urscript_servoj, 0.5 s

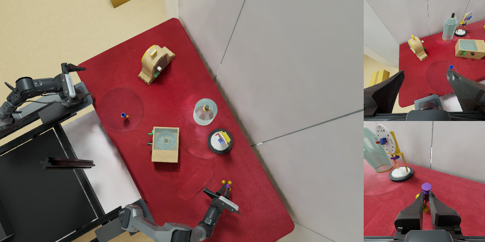R joints -37 126 -53 -78 -60 20, 421 -399 65, 80 46 -39, 50 -87 1, 10. L joints 3 0 -28 -9 67 17, 100 272 265, 82 -12 -57, -23 -96 -13, 100. Camera 283 -223 1397, 8 14 -99, 88 -48 0
servoj([-0.6518, 2.1993, -0.9257, -1.3597, -1.0541, 0.3531]) # right
rq_move(228) # right
servoj([0.0500, 0.0083, -0.4928, -0.1562, 1.1696, 0.2975]) # left
rq_move(0) # left

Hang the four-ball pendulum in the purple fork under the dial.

servoj([-0.3269, 2.1050, -0.7570, -0.8154, -1.0442, 0.2166]) # right
rq_move(255) # right
